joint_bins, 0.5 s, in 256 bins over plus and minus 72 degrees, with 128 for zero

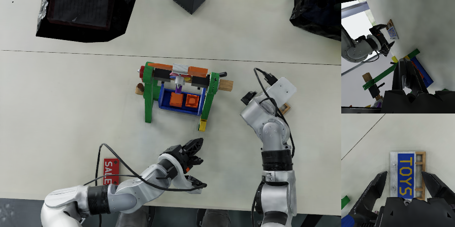R joints -54 -25 11 32 89 38 -77, 388 -207 16, 37 -34 -87, -66 -75 1, 75. L joints -35 39 -66 -30 76 23 -41, 267 -39 66, 67 -59 -44, -4 57 -82, 0. Camera 145 19 834, 24 2 -97, 10 -100 0

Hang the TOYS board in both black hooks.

128 128 129 130 127 127 130 237 128 128 128 128 128 128 128 0
